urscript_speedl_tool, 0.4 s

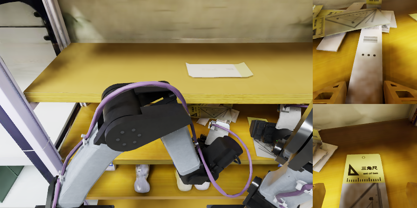R 381 463 419, 18 43 89, 98 1 -21, 84. L 195 515 404, 36 37 86, 92 1 -39, 36. Camera 526, -1 65 76, 100 1 0

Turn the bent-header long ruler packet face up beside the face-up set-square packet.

speedl(in_tool([0.000, 0.000, 0.000, 0.00, 0.00, 0.00]), a=5) # right
rq_move(23) # right
speedl(in_tool([-0.007, 0.001, -0.025, 0.02, 0.01, 0.01]), a=5) # left
rq_move(186) # left
